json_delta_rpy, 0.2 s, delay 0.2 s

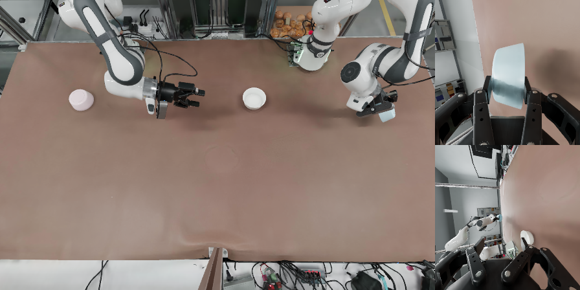R 390 -52 267, 2 94 -33, -1 -33 -94, 88. L 367 746 158, 3 76 -65, -4 -65 -76, 47. Camera 855 32 1036, -33 -3 -94, 0 100 -3

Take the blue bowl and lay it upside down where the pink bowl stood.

{"left": {"position": {"x": -1.0, "y": 26.4, "z": -11.1}, "rotation": {"roll": 2.7, "pitch": -0.1, "yaw": -0.2}, "grip": 0.09}}
